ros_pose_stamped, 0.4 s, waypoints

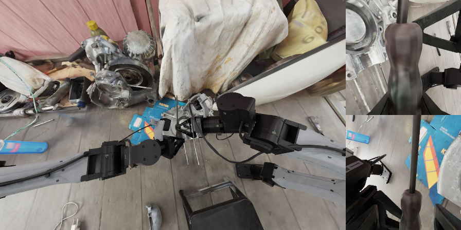R 181 -27 241, 6 84 -54, 37 -52 -77, 55. L 130 -15 204, 33 -76 -56, -16 -63 76, 27. Camera 92 3 612, 34 3 -94, 3 -100 -2
right_pose: {position: {x: 0.1811, y: -0.0273, z: 0.2411}, orientation: {x: -0.863, y: -0.154, z: -0.116, w: 0.467}}
right_gripper: {position: 0.0545}
left_pose: {position: {x: 0.1303, y: -0.0149, z: 0.2040}, orientation: {x: 0.883, y: 0.000, z: 0.189, w: 0.431}}
left_gripper: {position: 0.0266}

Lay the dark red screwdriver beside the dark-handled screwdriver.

right_pose: {position: {x: 0.1861, y: -0.0132, z: 0.2236}, orientation: {x: -0.870, y: -0.151, z: -0.109, w: 0.457}}
right_gripper: {position: 0.0534}
left_pose: {position: {x: 0.1297, y: -0.0149, z: 0.2040}, orientation: {x: 0.883, y: 0.001, z: 0.189, w: 0.429}}
left_gripper: {position: 0.0000}
